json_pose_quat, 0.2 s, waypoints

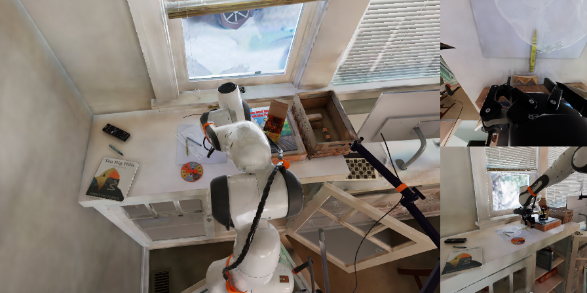R 521 -271 14, -8 -14 -99, 90 -44 -1, 88. Camera -27 113 1013, 47 -25 -84, -47 -88 0
{"arm": {"position": [0.521, -0.271, 0.014], "rotation": [0.038, 0.847, 0.526, -0.069], "gripper": 0.088}}

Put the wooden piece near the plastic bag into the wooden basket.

{"arm": {"position": [0.515, -0.271, 0.014], "rotation": [0.042, 0.846, 0.527, -0.067]}}
